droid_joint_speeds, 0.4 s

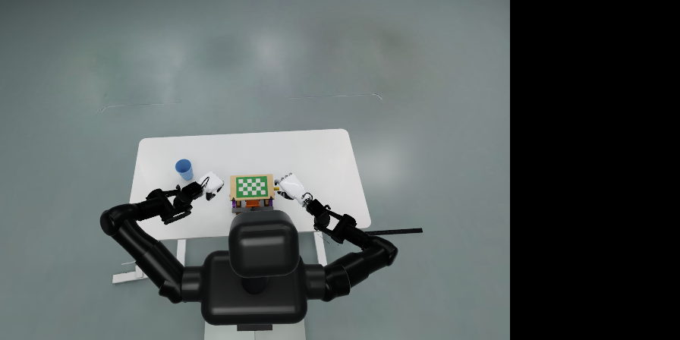R joints 38 -49 25 105 -118 -15 -14, 416 -105 169, 15 73 -67, 77 34 54, 27, tips -45 123 184, -47 171 203, -49 123 148, -68 130 138, -88 137 128. L joints -105 47 35 -107 80 0 13, 396 164 170, -14 -17 -98, 80 -60 -1, 12, tips 36 116 189, 39 166 199, 43 125 148, 65 130 140, 85 134 133. Camera -90 -7 1309, 47 0 -88, -1 -100 0

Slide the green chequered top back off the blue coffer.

[0.16, 0.10, 0.01, 0.06, 0.09, 0.15, 0.12, 0.65, 0.000, 0.000, 0.000, 0.000, 0.000, 0.000, 0.000, 0.000, 0.000, 0.000, 0.000, 0.000, 0.000, 0.000, 0.000, 0.08, 0.40, 0.03, -0.04, 0.32, 0.00, -0.18, 0.89, 0.000, 0.000, 0.000, 0.000, 0.000, 0.000, 0.000, 0.000, 0.000, 0.000, 0.000, 0.000, 0.000, 0.000, 0.000]
